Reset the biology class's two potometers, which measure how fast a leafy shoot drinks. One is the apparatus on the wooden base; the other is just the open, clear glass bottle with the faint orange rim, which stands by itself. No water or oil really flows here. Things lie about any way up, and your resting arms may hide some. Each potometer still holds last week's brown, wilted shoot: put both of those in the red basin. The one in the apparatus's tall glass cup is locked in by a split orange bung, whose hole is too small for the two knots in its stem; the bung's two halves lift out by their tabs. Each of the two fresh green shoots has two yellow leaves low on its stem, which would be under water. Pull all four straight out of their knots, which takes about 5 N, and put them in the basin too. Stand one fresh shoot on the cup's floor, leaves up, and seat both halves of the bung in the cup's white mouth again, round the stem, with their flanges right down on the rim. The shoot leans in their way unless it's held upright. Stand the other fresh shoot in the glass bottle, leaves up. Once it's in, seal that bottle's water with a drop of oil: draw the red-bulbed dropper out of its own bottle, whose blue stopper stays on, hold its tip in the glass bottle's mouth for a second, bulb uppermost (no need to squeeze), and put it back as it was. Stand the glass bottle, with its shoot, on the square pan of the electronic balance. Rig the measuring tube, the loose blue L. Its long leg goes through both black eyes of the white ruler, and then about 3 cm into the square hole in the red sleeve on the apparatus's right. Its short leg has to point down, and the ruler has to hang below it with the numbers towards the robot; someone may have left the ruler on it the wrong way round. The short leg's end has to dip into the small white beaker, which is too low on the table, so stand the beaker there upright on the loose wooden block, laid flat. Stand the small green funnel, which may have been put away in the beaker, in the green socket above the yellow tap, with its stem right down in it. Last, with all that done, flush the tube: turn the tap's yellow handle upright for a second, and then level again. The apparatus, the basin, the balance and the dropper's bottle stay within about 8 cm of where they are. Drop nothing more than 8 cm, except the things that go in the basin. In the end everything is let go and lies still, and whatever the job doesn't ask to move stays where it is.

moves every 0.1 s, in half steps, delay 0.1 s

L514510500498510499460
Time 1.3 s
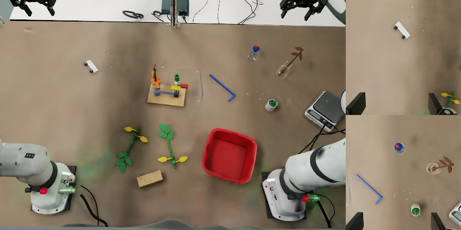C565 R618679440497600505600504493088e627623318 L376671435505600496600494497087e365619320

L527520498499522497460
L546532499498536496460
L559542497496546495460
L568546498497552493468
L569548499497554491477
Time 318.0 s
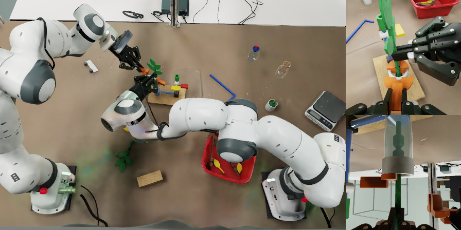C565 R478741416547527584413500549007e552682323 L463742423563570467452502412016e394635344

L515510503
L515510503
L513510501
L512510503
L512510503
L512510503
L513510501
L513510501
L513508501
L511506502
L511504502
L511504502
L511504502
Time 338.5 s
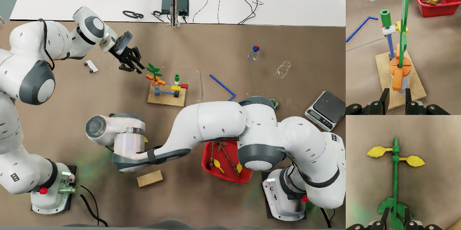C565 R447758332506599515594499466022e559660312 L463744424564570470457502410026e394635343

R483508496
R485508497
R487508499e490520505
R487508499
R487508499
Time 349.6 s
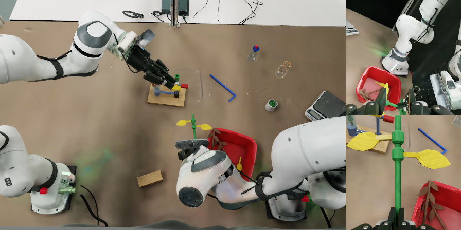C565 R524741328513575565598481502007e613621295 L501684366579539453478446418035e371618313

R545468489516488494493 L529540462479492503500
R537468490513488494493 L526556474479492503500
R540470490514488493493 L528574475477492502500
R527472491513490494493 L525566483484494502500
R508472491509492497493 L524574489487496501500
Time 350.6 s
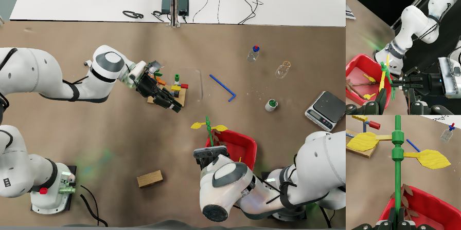C565 R541740326513566574596473507007e626620291 L508708354582530452485429431035e381621317

R477478492 L526574488486500496500
R477478492 L545564479488502497500
R477478492 L561548472492502497500
R477478492 L557526477495504497500
R477478492 L562512481
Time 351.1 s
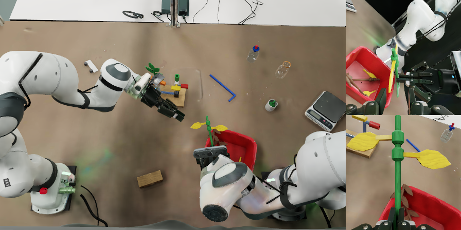C565 R541739326513566574596473507007e626620291 L512721349583526451485425436035e390624321

R478480493 L560508488
R480484494 L558508492
R488492497 L547510497
R491496499 L544512498
R494498498 L542510501
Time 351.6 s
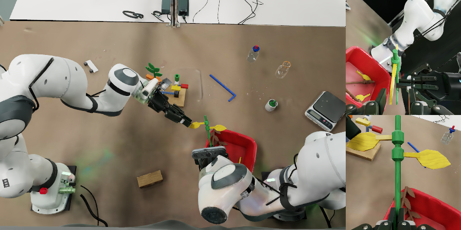C565 R539737326512565575596474507007e626620291 L518722345582525449484424437035e394625321

R494498498 L540510500
R494498498 L540510500
R494498498 L540510500
R494498498 L540510500
R494500498 L539508502
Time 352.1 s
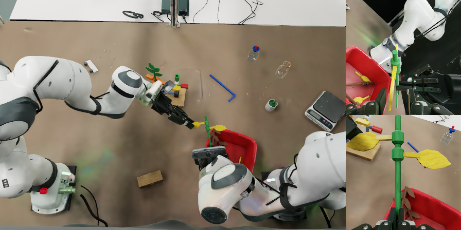C565 R539737326512565575596474507007e626620291 L521723343582525449484424437035e396626321

R494500498 L533508504
R496502500 L529506507
R498504499 L525506509
R498504499 L523504508
R498504499 L523504508
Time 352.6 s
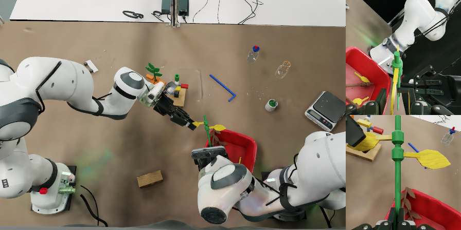C565 R538736326512565575596474507007e626620291 L523724342582525449484424437035e397627321

R498504499 L520504506
R498504499 L517504506
R498504499 L516502505
R498504499 L513502506
R498504499 L509502504
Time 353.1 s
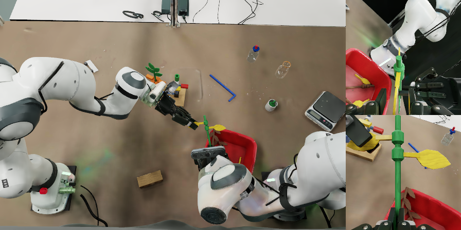C565 R538736326512565575596473508007e626620291 L524724343582525449484425436035e398627322

L508502503
L508502503
L508502503
L508502503
L508500503
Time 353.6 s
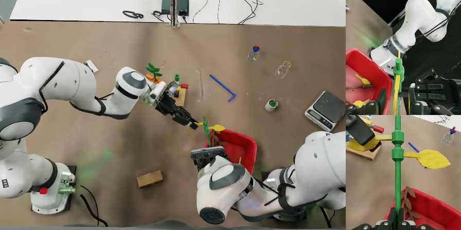C565 R538737325512565575596473508007e625620291 L525724343582525449484425436035e399628322

L508500503
L508500503
L506502502
L506502502
L504502500
L504500500
L504500500
L504500500
L505500503
L505500503
L503500502
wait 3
L504498500503498499464
L506496499508496498464
L504496498507496497467
L500494496506498499477
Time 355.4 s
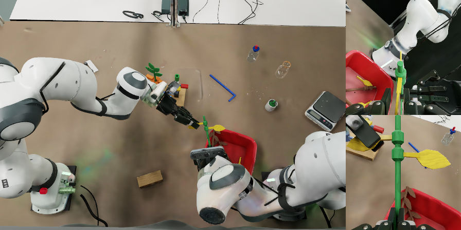C565 R538737325512565575596473508007e625620291 L526725344583526451484426435018e399628322

L497492498503498499486
L494494501502498501494
L477504495501496503494
L462512492500494504494
L447520487497492508494
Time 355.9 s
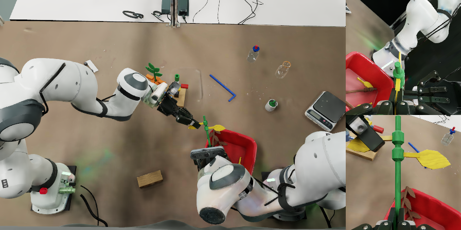C565 R538737326513565575596473508007e625620291 L527724343584526451484427434005e399628321

L431526482498492511494
L437524483499494509494
L436526481499496509494
L438524479497496508494
L444514480498496506494
